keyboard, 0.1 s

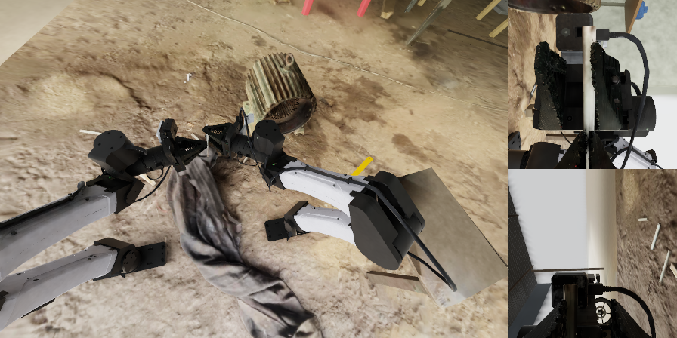R -92 421 316, -93 6 37, 4 100 -5, 28. L -99 410 265, 92 1 40, 0 -100 2, 5. Camera 651, 9 90 44, 99 -10 0

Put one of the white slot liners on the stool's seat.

R> r1 x28 L> x5
